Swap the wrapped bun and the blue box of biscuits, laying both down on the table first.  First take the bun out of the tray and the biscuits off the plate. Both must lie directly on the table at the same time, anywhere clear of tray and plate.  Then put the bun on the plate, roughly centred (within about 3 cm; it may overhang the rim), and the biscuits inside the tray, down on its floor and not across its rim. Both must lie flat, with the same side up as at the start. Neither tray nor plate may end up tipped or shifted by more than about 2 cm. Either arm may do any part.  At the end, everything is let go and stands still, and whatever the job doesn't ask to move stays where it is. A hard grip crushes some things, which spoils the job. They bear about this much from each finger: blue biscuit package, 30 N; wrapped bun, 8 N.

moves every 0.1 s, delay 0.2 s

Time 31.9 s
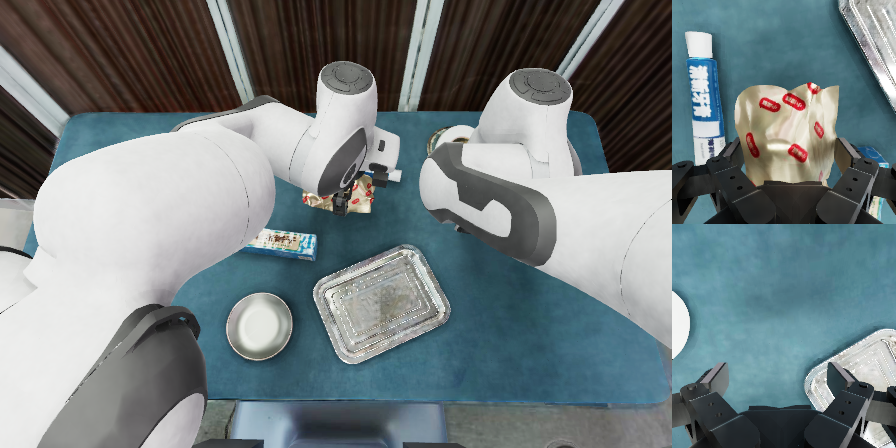C567 R556676328500600499483499401085e555549229 L502686341500600500479500402079e451564250

hold
L496499494
L492499488
L484499476
L476499464500499500500
L473497459
L470494454
L469493451
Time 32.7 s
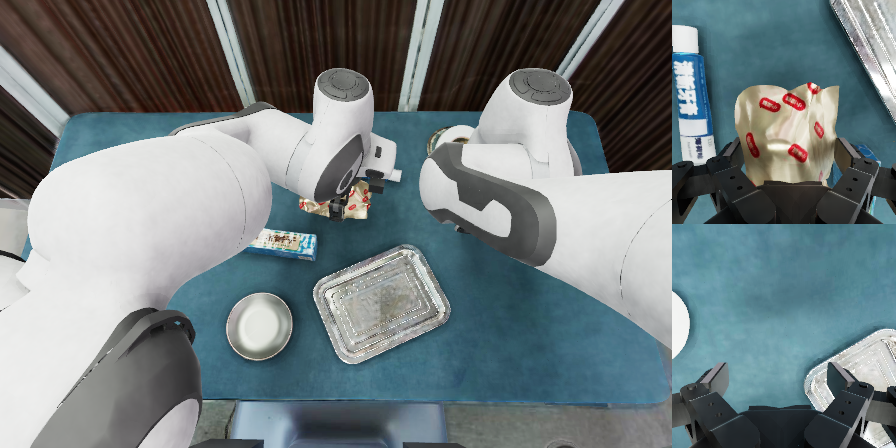C567 R556676327500600499483499401085e555549229 L498687335499600498479498402079e450562248

L467493448503499499500
L473493456503499499500
L473493455503499499500
L472493454502499499500
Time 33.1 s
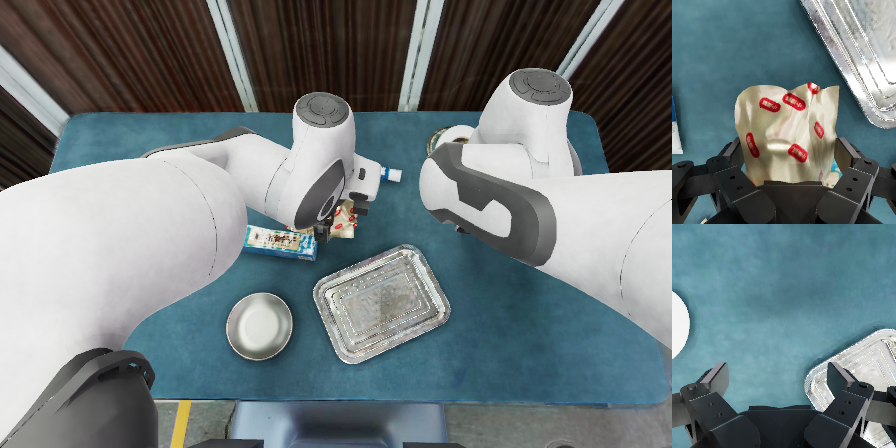C567 R556676327500600499483499401085e555549229 L490687323499600498480498402079e446556240

L470494451502499499500
L474495459502499499500
L473495458503499498500
L472495456503499498500
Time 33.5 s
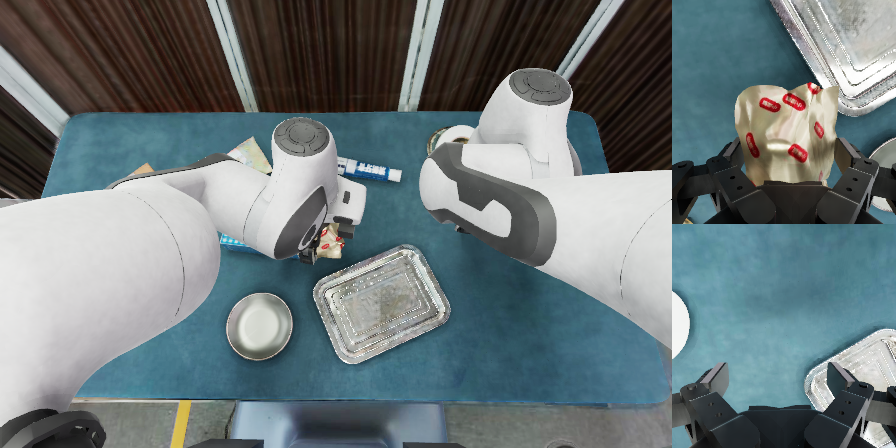C567 R556676327500600499483499401085e555549229 L484687313499600497481497402079e443551233

L469495452503499499500
L474495459503499499500
L473495457503499499500
L473495456503499499500
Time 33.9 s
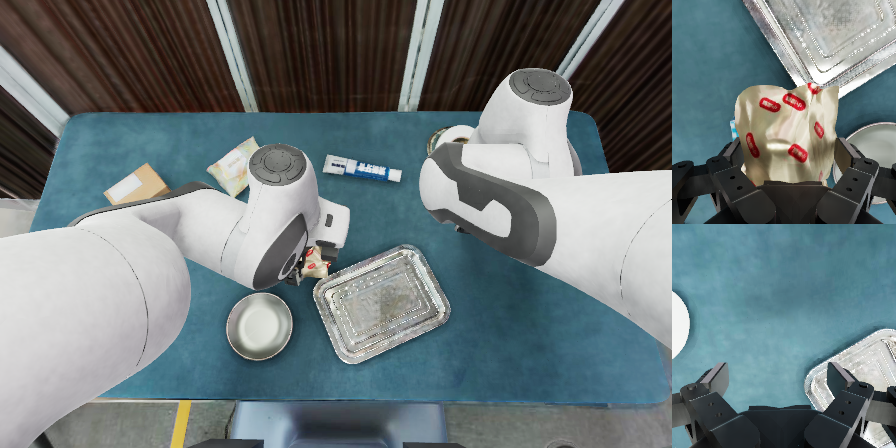C567 R556676327500600499483499401085e555549229 L477686303499600497481497402079e440547225

L470496452503499499500
L474496459503499499500
L473501459503498499500
L472506459503498499500
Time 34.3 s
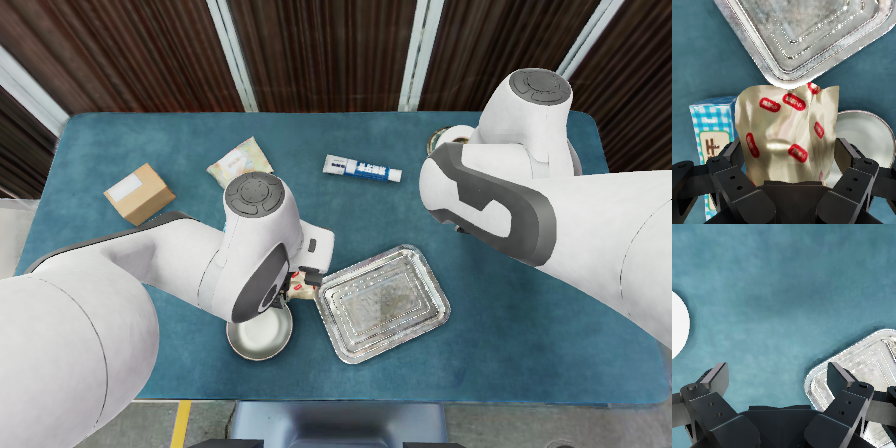C567 R556676327500600499483499401085e555549229 L472686294499600497482497402079e437545218

L471511457503499499500
L473519461503499499500
L478523468503499499500
L482525475503499499500
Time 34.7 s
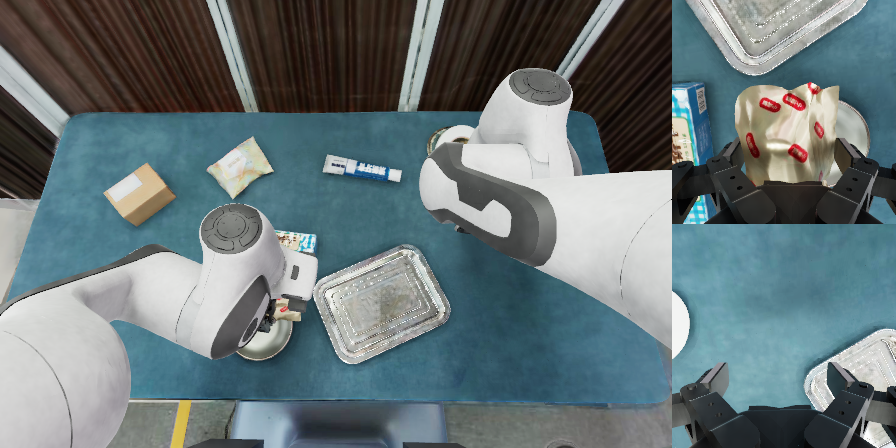C567 R556676327500600499483499401085e555549229 L466689285499600498483497402079e435544213

L486523481
L490522487
L492520491
L494518494
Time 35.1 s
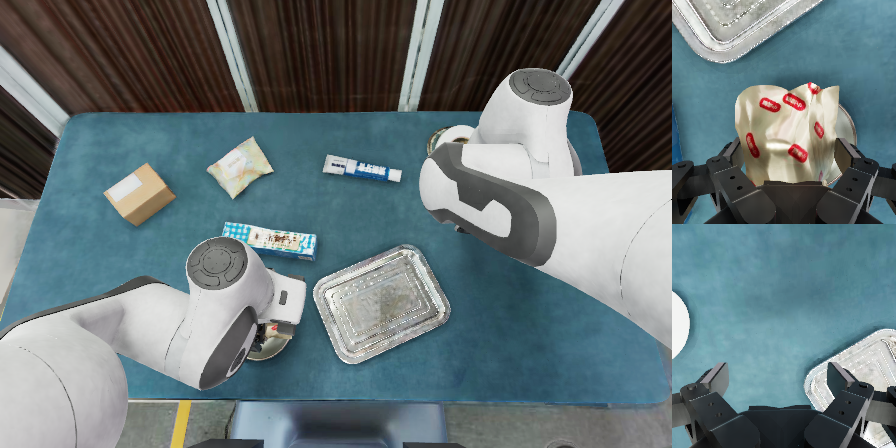C567 R556676327500600499483499401085e555549229 L462696279499600499484499401079e435544215

L494516495
L494513495
L494512494
L494511494
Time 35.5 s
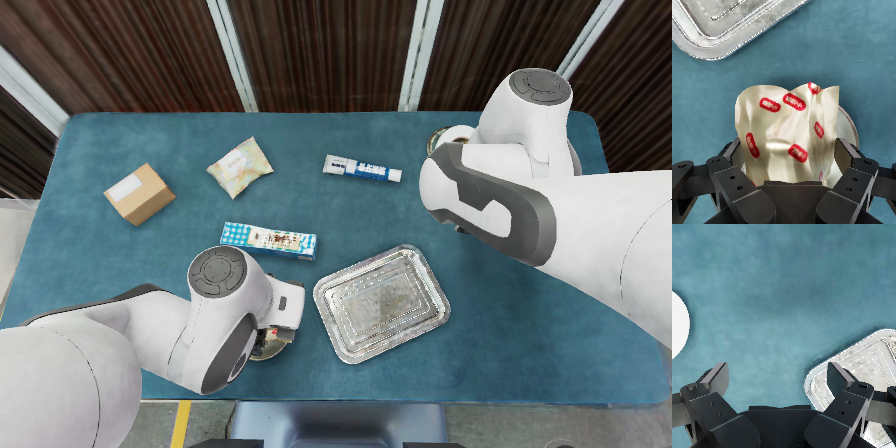C567 R556676327500600499483499401085e555549229 L462699279500600499484499401079e436545218

L493511493
L493510493
L493508493
L494506494
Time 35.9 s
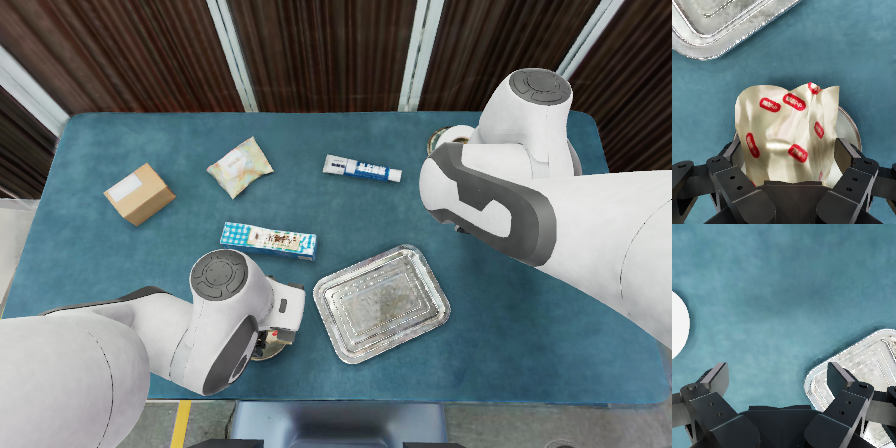C567 R556676327500600499483499401085e555549229 L462702278500600499483499401079e437546221

L494504494
L494503494
L494502495
L494502495
